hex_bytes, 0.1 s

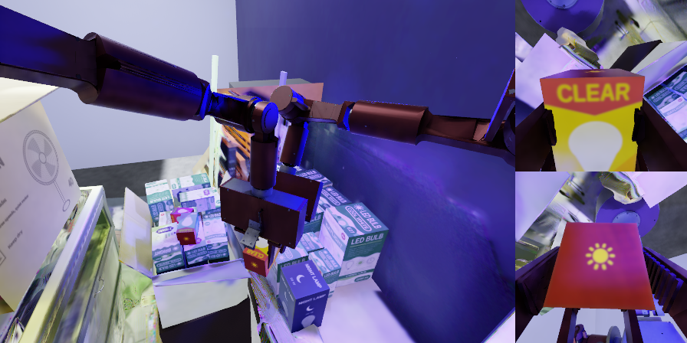R 25 415 398, -25 84 -48, 88 -1 -48, 62. L 2 418 359, -3 100 -7, -88 0 48, 43. Base. Camera 781, 0 51 86, 100 0 0

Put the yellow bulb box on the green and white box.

8008008008008008006258008008008008008008E5800800800
